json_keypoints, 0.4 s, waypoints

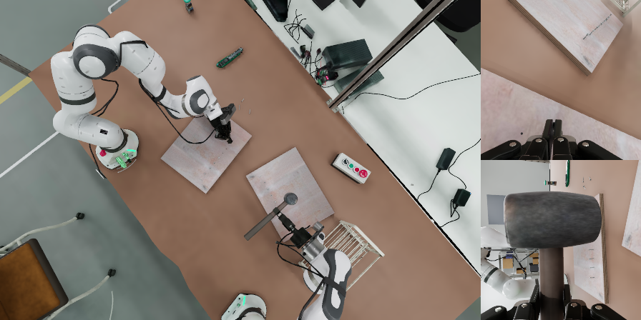R 385 -199 252, -6 96 -26, 4 -26 -97, 27. L 431 190 69, -8 -77 -64, -78 -35 52, 5. Camera 325 -31 1357, 7 9 -99, 78 -62 0
{"right": {"points": [391.6, -315.0, 283.4, 383.9, -193.3, 274.9, 385.6, -205.3, 229.8]}, "left": {"points": [440.4, 282.5, 145.5, 421.2, 185.8, 75.9, 440.9, 194.7, 62.7]}}

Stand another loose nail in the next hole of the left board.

{"right": {"points": [391.5, -315.0, 283.6, 384.4, -196.7, 262.0, 385.1, -201.9, 242.7]}, "left": {"points": [401.2, 281.9, 137.5, 378.4, 183.8, 71.5, 398.1, 183.6, 68.1]}}
